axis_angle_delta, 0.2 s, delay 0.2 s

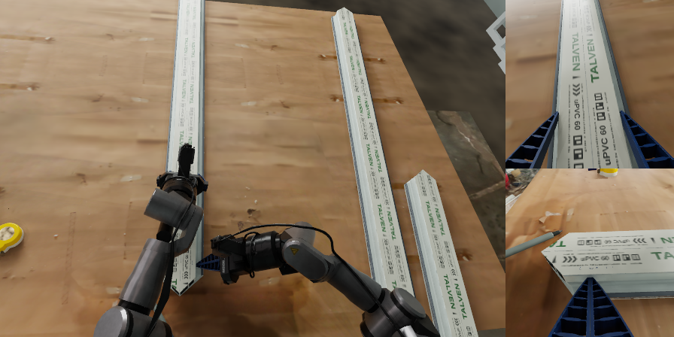R 419 178 34, 2 83 -56, 100 -3 0, 0. L 693 225 41, 77 -4 -63, -10 -99 -5, 79. Camera 145 203 941, 53 -18 -83, -9 -98 15

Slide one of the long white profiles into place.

left position: 0.0 0.0 0.0; rotation: 0.13 0.46 -0.88 0.2; gripper: 4.4
